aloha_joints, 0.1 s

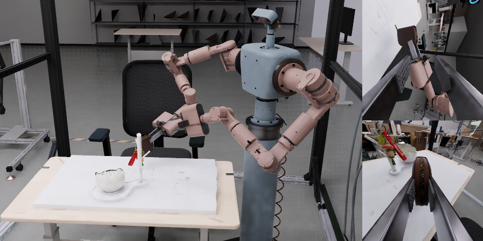R joints -25 57 -21 -110 -20 61 98, 527 -232 134, 85 35 -39, 42 -90 9, 18. L joints 46 93 -30 -95 156 -49 75, 435 -110 245, 48 -80 -37, 18 -32 93, 42. Camera 1022 1619 933, -32 -88 -34, -94 34 0
[0.809, 1.618, -0.528, -1.650, 2.729, -0.848, 1.304, 0.51, -0.431, 1.002, -0.370, -1.926, -0.346, 1.064, 1.715, 0.22]

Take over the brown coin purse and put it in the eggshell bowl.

[0.814, 1.626, -0.529, -1.649, 2.738, -0.844, 1.300, 0.51, -0.396, 0.982, -0.361, -1.927, -0.319, 1.020, 1.729, 0.15]
